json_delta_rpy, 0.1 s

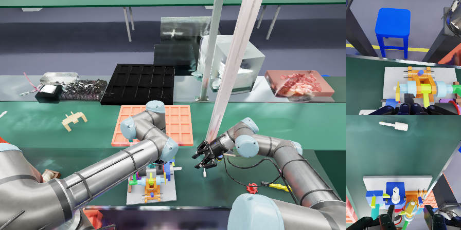R 388 -77 163, -20 69 -70, -97 -21 7, 50. L 352 93 170, -36 -4 -93, -15 99 1, 0. Camera -59 10 974, 68 4 -73, 5 -100 0

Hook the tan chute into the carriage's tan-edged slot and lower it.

{"left": {"position": {"x": -1.7, "y": 2.7, "z": 5.3}, "rotation": {"roll": 0.0, "pitch": -0.4, "yaw": 0.3}, "grip": 0.46}}
